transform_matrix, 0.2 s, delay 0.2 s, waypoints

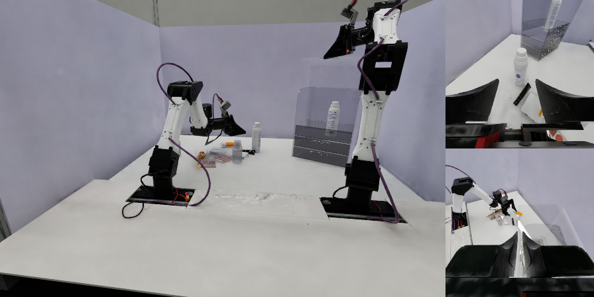R 350 -253 459, 48 86 -17, 88 -47 7, 9. L 476 80 123, 32 -94 4, -95 -32 2, 86. Camera -674 9 403, 94 13 -32, 14 -99 0
right matrix: 0.020 0.878 0.478 0.350 0.185 -0.473 0.861 -0.253 0.983 0.071 -0.172 0.459; gripper: 0.009
left matrix: 0.002 -0.946 0.324 0.476 0.047 -0.324 -0.945 0.080 0.999 0.017 0.044 0.123; gripper: 0.086

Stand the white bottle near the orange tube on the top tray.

right matrix: 0.011 0.886 0.463 0.350 0.172 -0.457 0.872 -0.251 0.985 0.070 -0.157 0.461; gripper: 0.000
left matrix: 0.016 -0.946 0.324 0.481 0.043 -0.323 -0.946 0.040 0.999 0.029 0.035 0.103
